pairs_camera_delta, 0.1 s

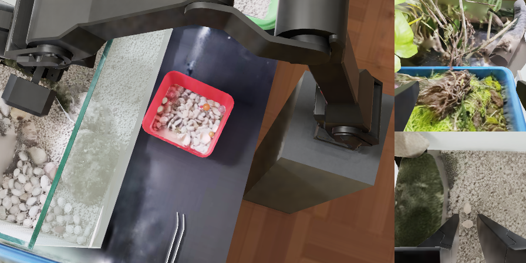R -212 -124 756, -30 -15 94, 39 -92 -2, 15. L -263 252 420, -75 -11 65, 31 -93 19, 86. Camera 762, 0 -21 -98

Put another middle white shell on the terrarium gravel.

R: grip=+7 | L: position x=+0 y=+0 z=+0
